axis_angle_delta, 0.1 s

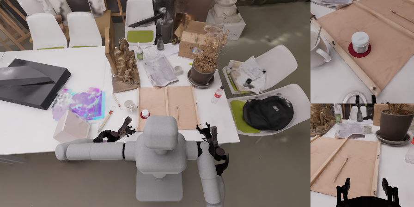R 249 -336 162, 93 23 -29, 23 -97 -3, 71. L 269 232 54, 52 -42 -74, -62 -78 0, 28. Camera -181 23 1357, 47 0 -88, -1 -100 -1

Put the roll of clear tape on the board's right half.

left position: -0.3 0.3 -1.1; rotation: 0.33 0.90 0.28 0.2; gripper: 2.8
